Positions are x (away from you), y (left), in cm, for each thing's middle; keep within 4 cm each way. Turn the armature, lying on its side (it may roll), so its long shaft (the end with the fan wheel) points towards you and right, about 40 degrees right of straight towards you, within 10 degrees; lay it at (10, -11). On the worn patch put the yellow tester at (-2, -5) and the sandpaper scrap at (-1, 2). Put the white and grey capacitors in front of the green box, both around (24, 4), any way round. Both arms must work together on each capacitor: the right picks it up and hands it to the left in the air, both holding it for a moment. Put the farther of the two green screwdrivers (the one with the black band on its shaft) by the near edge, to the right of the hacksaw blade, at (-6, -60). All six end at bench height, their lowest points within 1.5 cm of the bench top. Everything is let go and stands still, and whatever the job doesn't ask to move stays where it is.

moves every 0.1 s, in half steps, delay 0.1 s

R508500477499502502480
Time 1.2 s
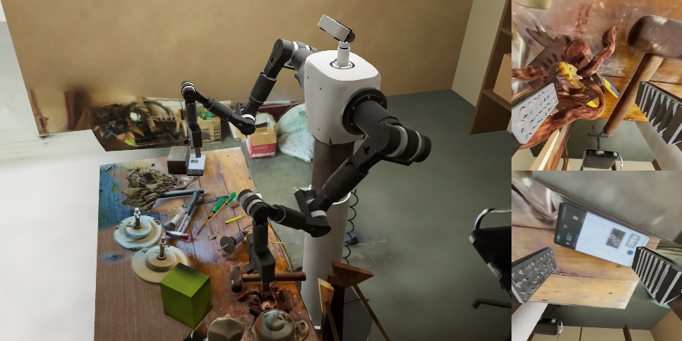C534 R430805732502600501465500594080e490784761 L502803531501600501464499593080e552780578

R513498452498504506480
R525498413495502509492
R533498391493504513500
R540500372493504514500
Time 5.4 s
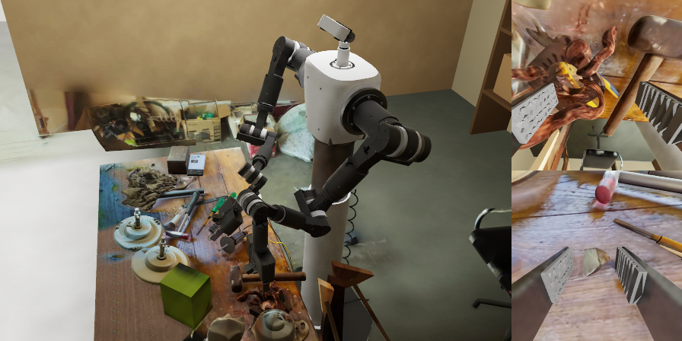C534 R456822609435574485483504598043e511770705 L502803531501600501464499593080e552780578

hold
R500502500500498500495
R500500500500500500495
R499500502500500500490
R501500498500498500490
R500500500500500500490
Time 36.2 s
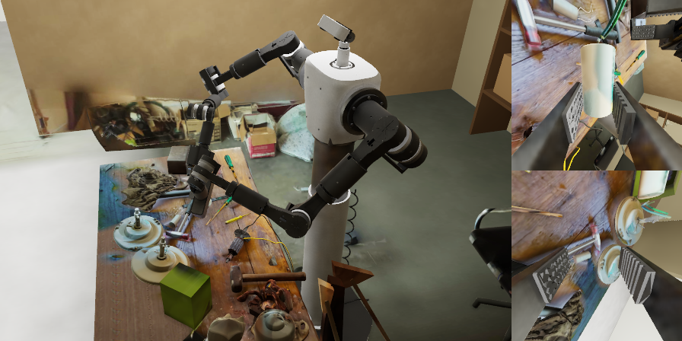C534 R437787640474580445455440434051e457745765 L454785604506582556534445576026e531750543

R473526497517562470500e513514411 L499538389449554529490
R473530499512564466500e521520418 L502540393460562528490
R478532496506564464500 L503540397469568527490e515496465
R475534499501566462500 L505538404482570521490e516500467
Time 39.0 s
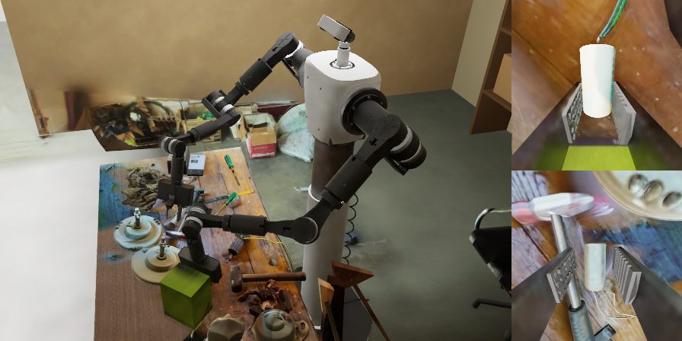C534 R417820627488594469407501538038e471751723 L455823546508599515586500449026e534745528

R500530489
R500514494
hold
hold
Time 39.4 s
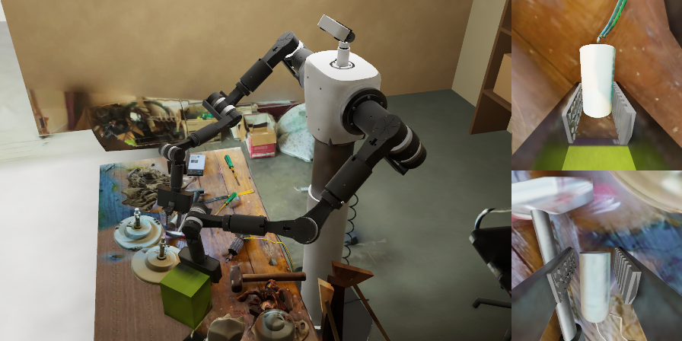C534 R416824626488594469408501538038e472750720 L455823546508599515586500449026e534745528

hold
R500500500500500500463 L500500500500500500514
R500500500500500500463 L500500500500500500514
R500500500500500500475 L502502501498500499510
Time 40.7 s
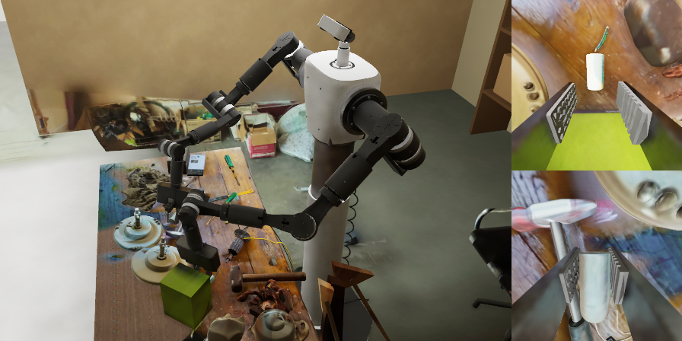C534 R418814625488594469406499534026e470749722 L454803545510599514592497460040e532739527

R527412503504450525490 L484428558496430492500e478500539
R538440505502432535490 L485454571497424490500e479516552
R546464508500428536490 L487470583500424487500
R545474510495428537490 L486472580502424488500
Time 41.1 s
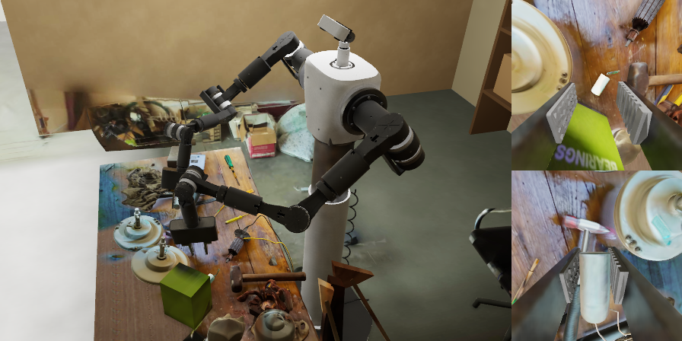C534 R425799625482591463403477489026e466750732 L451791558509598517598489517040e528737534

R545478510490430535490e495534573 L487470578505424487500
R547480512489430532490e499532574 L489470579507424486500
R547480511484432528490 L489468585517428476500
R547478511478430526490 L489464591528434470500e473488565
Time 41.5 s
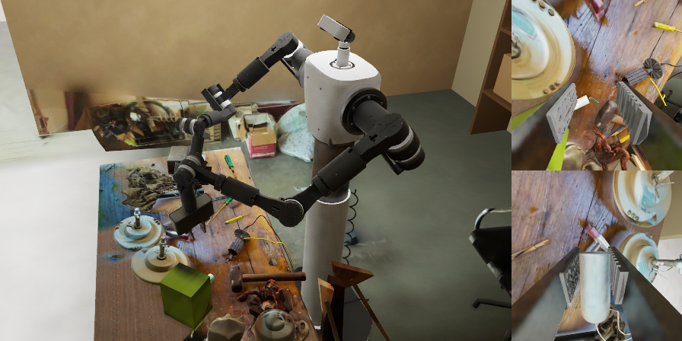C534 R436793625486582444432451445026e465756746 L449785574509596528569474568040e524738544

R546480514475430523490 L485460595540442465500e475480559
R546482514472432520490 L485460601548448466500
R542482513472436513490 L485458596553450470500
R541482510471438509490 L485460595558450474500
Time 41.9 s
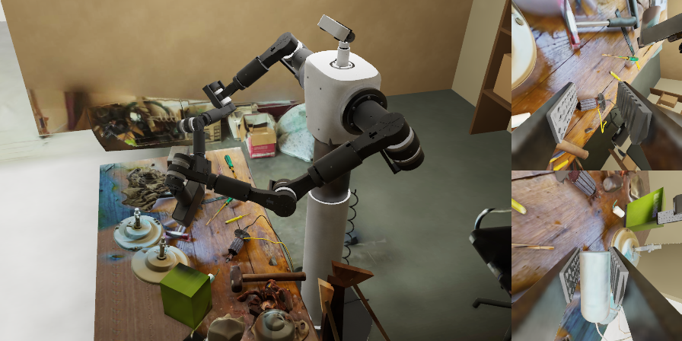C534 R448787626511567427477430433026e465759758 L445776594512577562527437573040e522740554

R527488508477454505490e515520499 L489476591553456483500
R518494504485472499490e514516490 L491492590546464491500
R510496501494488500490 L499510568525482494500e530558517
L503522544507496498500e514524497
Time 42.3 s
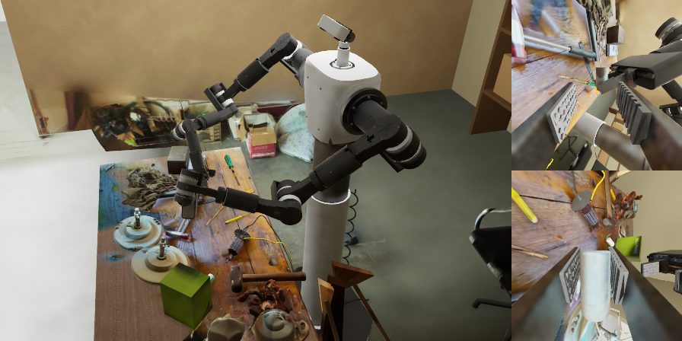C534 R452785627528558423495421439026e467761760 L443773613499552585504415552040e526751560

L501516515
L501504504
hold
hold
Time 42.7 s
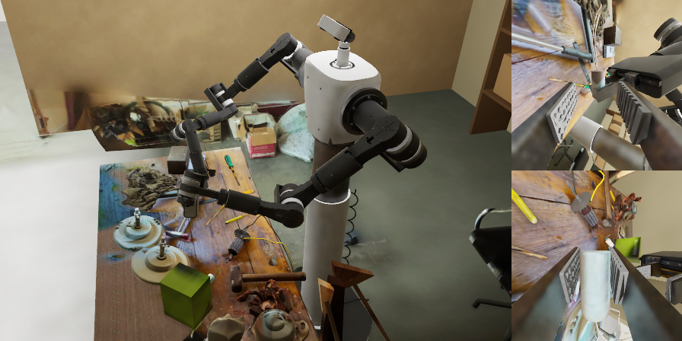C534 R452785627528558423495421439026e467761759 L443774615498553585504415553040e528753560

L500508513500500500508
L498514525500500500508
L495522543
L493530561e496498511
L496530558e498500506
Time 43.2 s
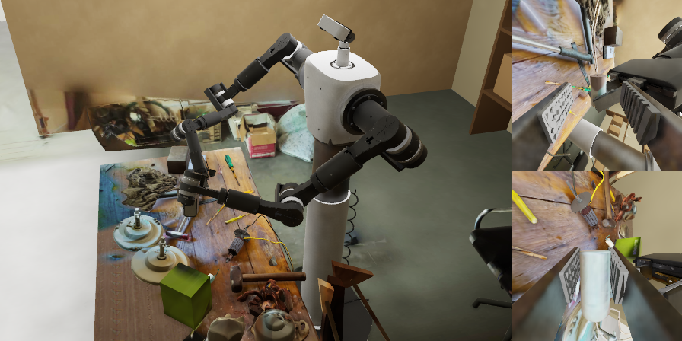C534 R452785627528558423495421439026e467761759 L441778623498553585504415553048e528754562

L502532541
L501522534
L501514528
L502506513e498494489
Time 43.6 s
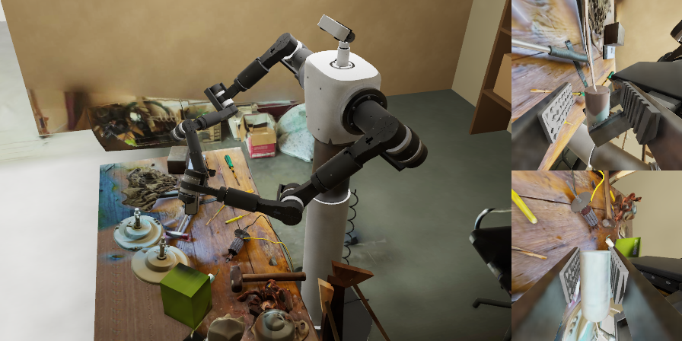C534 R452785627528558423495421439026e467761759 L441783630498553585504415553048e528755564

L501502504e498494482
L500506494
hold
hold
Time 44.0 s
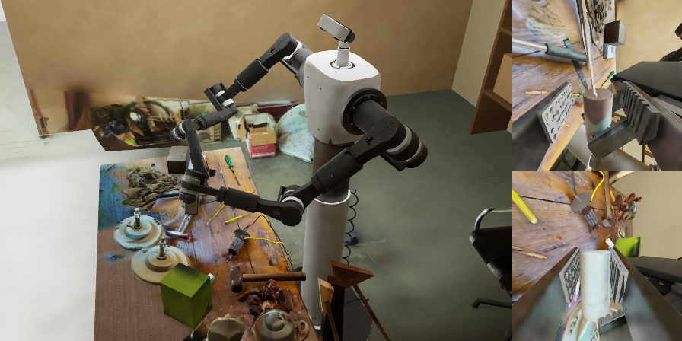C534 R452785627528558423495421439026e467761759 L442784631499553585504415553048e528755563

hold
L500500500500500500460
L500500500500500500460
L500500500500500500468
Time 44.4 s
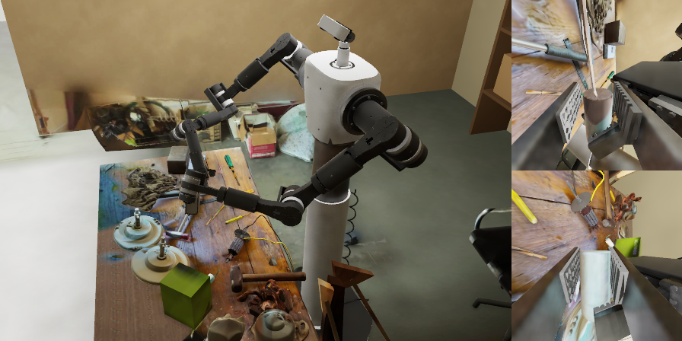C534 R452785627528558423495421439026e467761759 L442784631499553585504415553026e528755563

L500500500500500500475
L500498500500500500475
L500500500500500500475
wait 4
R500500500500500500525
R500500500500500500525
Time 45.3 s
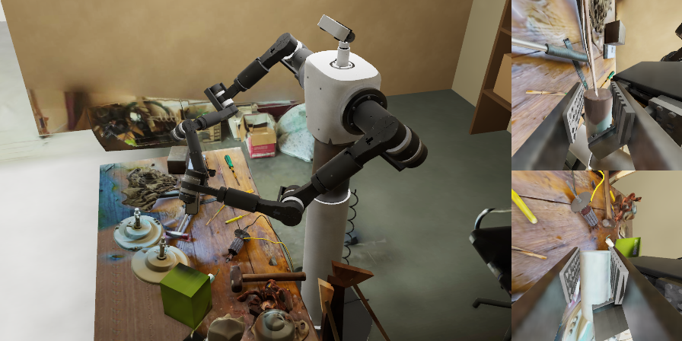C534 R452785627528558423495421439032e467761759 L442784631499553585504415553026e528755563

R500500500500500500518
hold
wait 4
R493486519 L500490481
R487472538 L501478462
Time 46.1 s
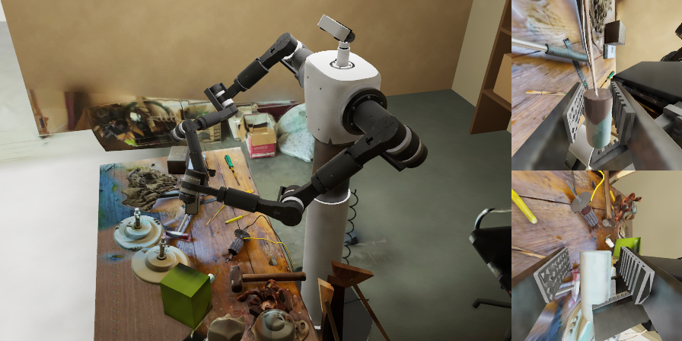C534 R453784628528558424495421439050e466760761 L442784630499553585504415553026e527753561

R500484542522526493500 L509484427487514502490
R517500540542550490500 L521494399473530503490e467422444
R536514524545552486500 L526514386458542510490e460408452
R544522507543554479500 L532536382450552516490
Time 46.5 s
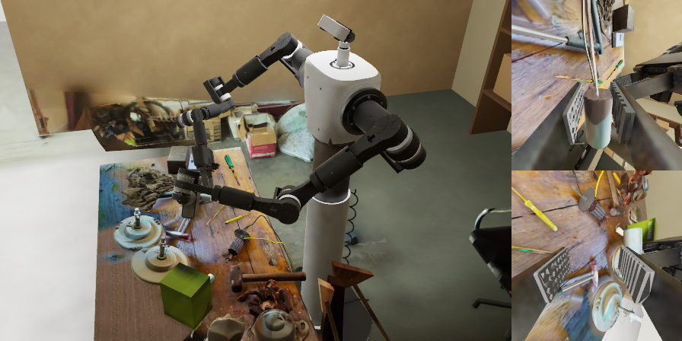C534 R454784637512574434466441427050e463756763 L447784612513567573520426565026e524744554

R545524499539558474500e505500432 L533540389452554521490
R551522493535558468500e517512423 L534540393455554526490
R552524491524564468500 L536544398463560527490
R550524492516570472500 L538548399470568525490
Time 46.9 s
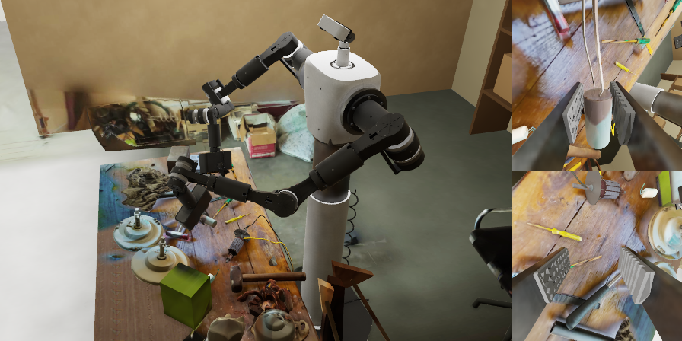C534 R463790637504588453422473443050e465757752 L454792589522590538562457566026e522736547

R546524495509572476500 L535542408483570517490
R544524495504576482500 L534540412490574511490
R544522497500576487500 L532536416494574511490e519514471
R544520497498576489500e567558462 L532536418497574509490e525522466
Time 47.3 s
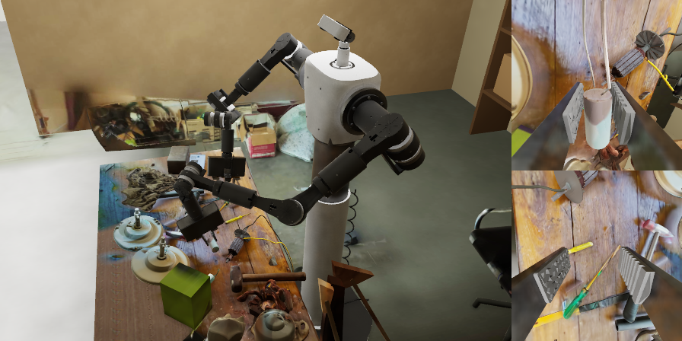C534 R471795637490591459401488497050e474765744 L461800570525596515593472523026e526738538

R544522497497578490500e575558457 L532536422499574508490
R546522495495578490500 L531536420499574508490
R544522495493576491500 L530548422499570508490
R544524495493578491500 L530560423501568509490e550546462
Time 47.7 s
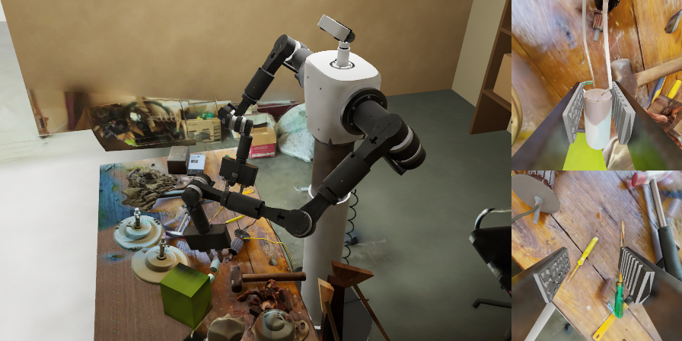C534 R477800638472591469418494557050e488775736 L467808554523597501592479468026e532743531

R539534491492570493500 L522566451501542504490e540552489
R530542487494560494500 L514570484502514501490
R514542490498532495500 L508552496
R502536488499508497500e502502501 L504536499
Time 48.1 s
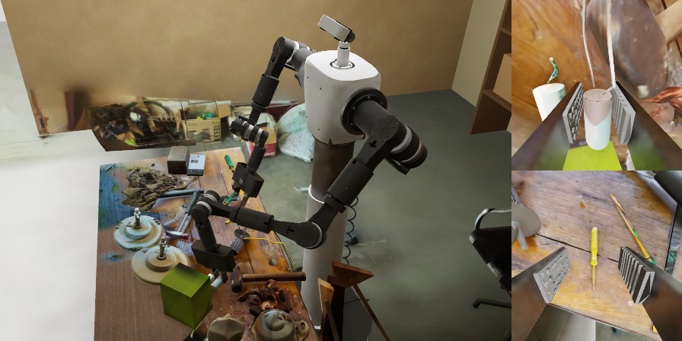C534 R482808636464591479449500586050e501780729 L470821547520598497585481450026e538750528

R497522497e488496504 L502516501e503516516
R496506501 L502506501e502512513
L501502504
hold
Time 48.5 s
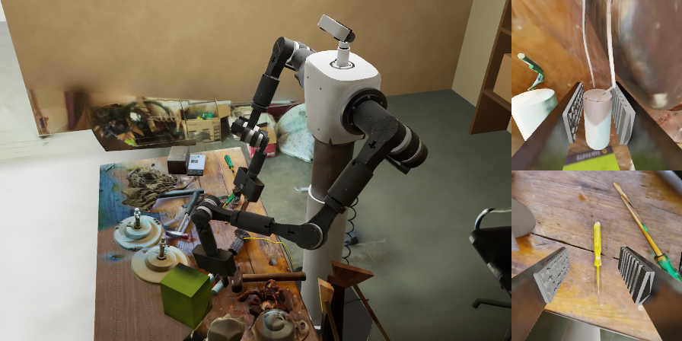C534 R482810635464591479449500586050e501780729 L470823547521598497584481450026e538752529

hold
R494518500500498500480 L499500502500500500515
R487536500500498500480 L499500502500500500515
R482548498502500501492 L496478501500500500510
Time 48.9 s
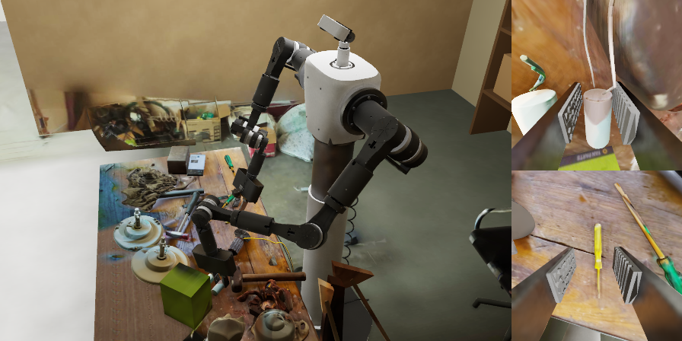C534 R480813635464591478449501586033e501781730 L470823547520598497584481450040e538751529

R479556493 L491456501
R485546495 L482428502
R489534496 L476406502e474468508
R494516498 L478420501e477472511
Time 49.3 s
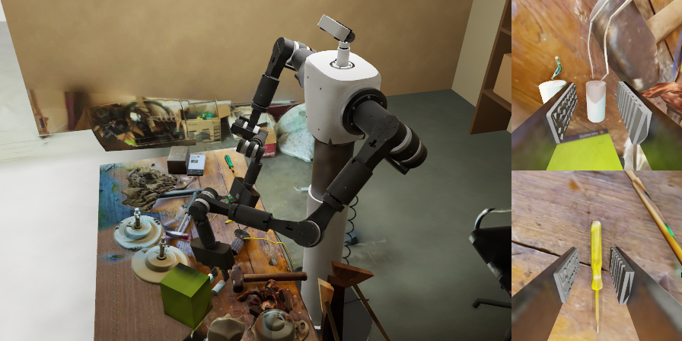C534 R477823633464591478449500586031e502782731 L468810547522598497584479450040e536748529

L483446507
Re489496502 L490470503
Re489496502 L496490501
hold
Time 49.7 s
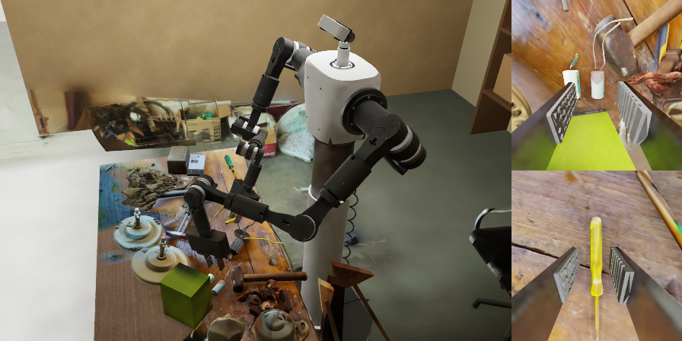C534 R477823633464591479449500586031e501782731 L465803547520598496584481450040e533744530

hold
hold
R500500500500500500469
R500500500500500500469
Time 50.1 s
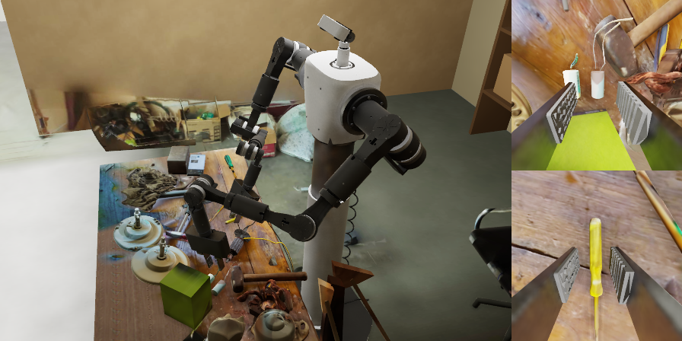C534 R477823633464591479449500586015e501781731 L465803547520598496584481450040e533744530

R500500500500500500485
R500500500500500500490
R500500500500500500490
R500500500500500500490
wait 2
R500476500
R500450500
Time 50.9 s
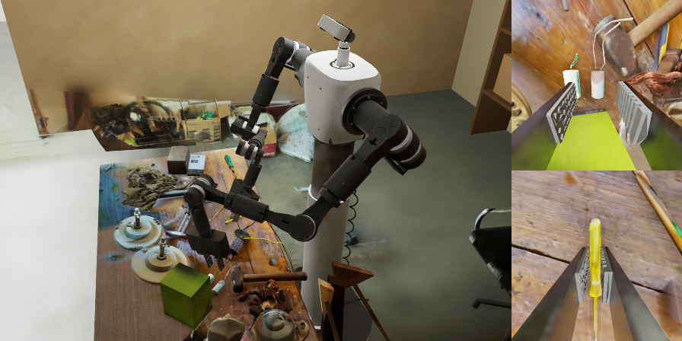C534 R477822634464591479449499586012e500780730 L465803547520598496584481450040e533744530

R507414486498494499490
R515390471498488499490
R538416431497470501490
R560454396497454501490
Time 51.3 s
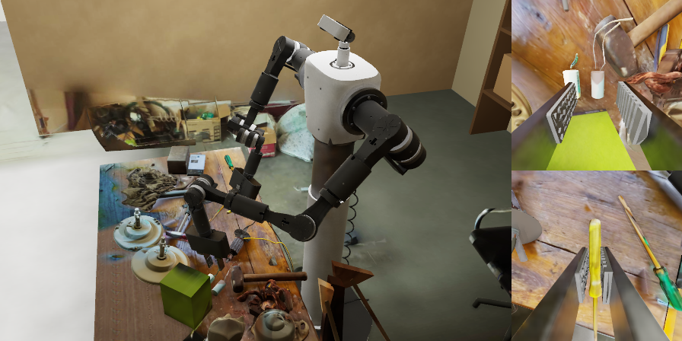C534 R480805627467591475439500580012e498775723 L465803547520598496584481450040e533744530

R574482388500450500490
R576492387500450500490
R576494389498450499490
R576496387500448500490
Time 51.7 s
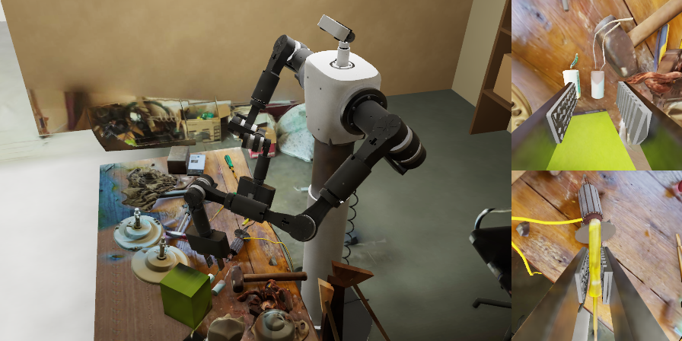C534 R496803604479591464414500551011e498767710 L465803547520598496584481450040e533744530

R567530403500456500490e516458444
R558562415500464500490e480438455
R530578458502480501490
R492574493502494507490e511508500
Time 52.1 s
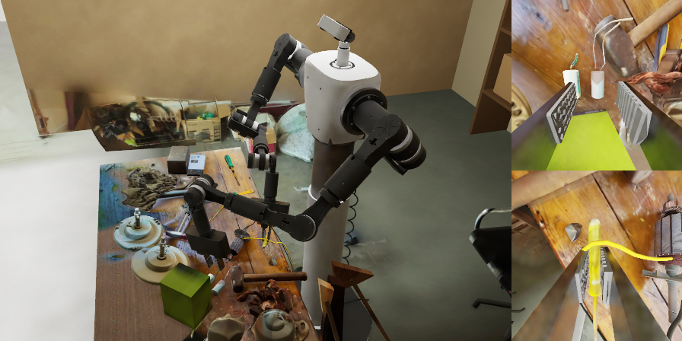C534 R508813587490591459403501526011e499759701 L465803547520598496584481450040e533744530

R501558498e521524506
R507542505
R501518503
R500506500
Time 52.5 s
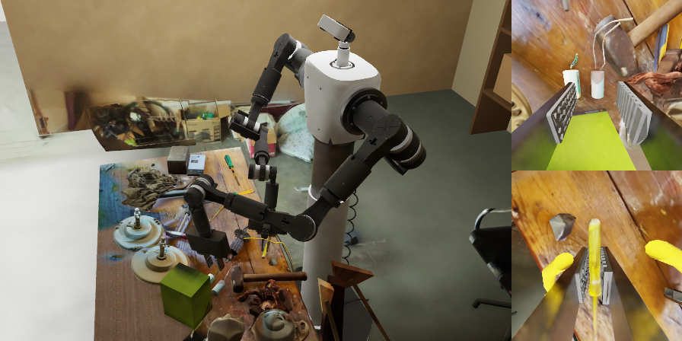C534 R508822587490591459403501526011e500760701 L465803547520598496584481450040e533744530

hold
hold
hold
hold
R500500500500500500520
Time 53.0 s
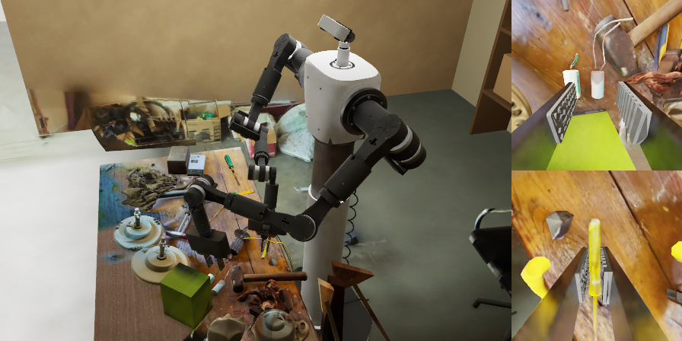C534 R508822587490591459403501526011e500760701 L465803547520598496584481450040e533744530

R500500500500500500520
R500500500500500500511
hold
hold
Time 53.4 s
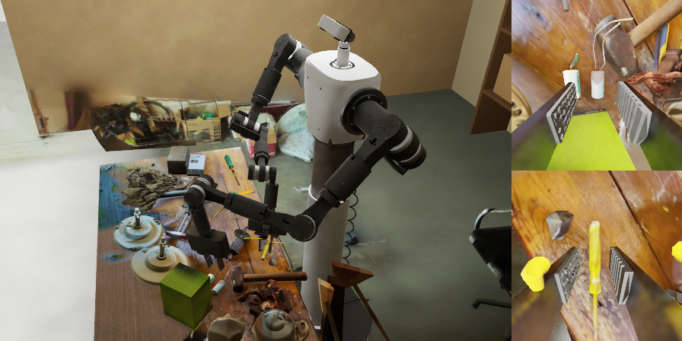C534 R508822587490591459403501526031e500760702 L465803547520598496584481450040e533744530

hold
R503478510
R506458519
R505434527
R508416537
R504428529
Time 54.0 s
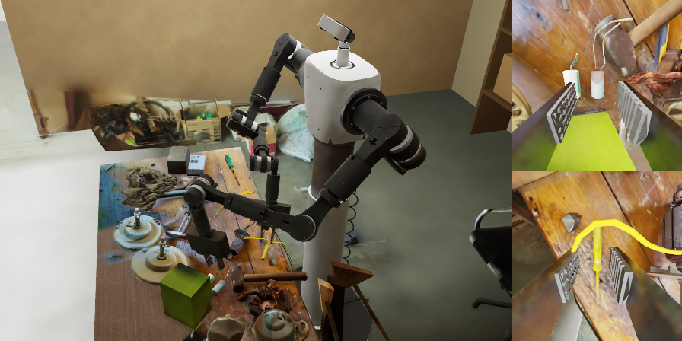C534 R510810593490591460403501525031e497760704 L465803547520598496584481450040e533744530

R501448520
R501474509
R499492502
hold
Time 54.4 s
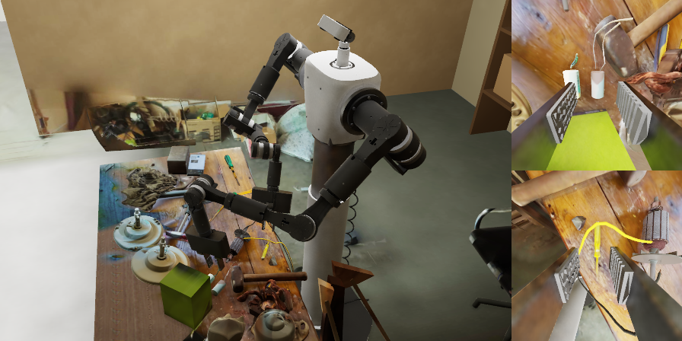C534 R510803595490591459403500525031e494759705 L465803547520598496584481450040e533744530

hold
hold
hold
hold
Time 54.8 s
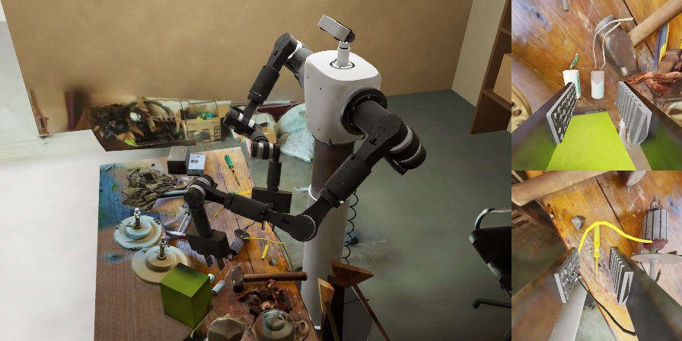C534 R510803595490591459403500525031e494759705 L465803547520598496584481450040e533744530

hold
hold
hold
hold
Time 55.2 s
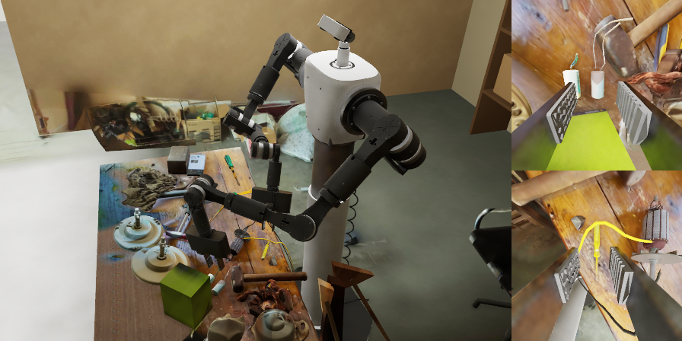C534 R510803595490591459403500525031e494759705 L465803547520598496584481450040e533744530

hold
hold
hold
hold
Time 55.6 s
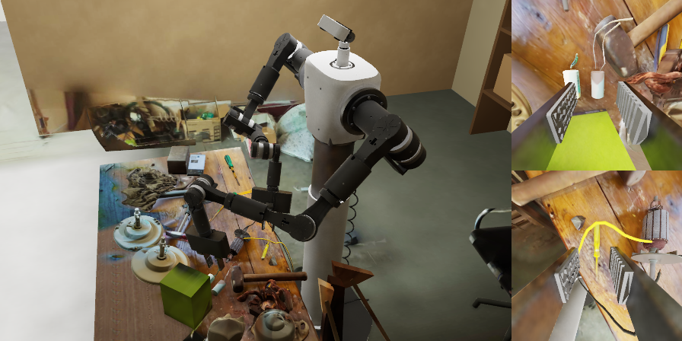C534 R510803595490591459403500525031e494759705 L465803547520598496584481450040e533744530

done
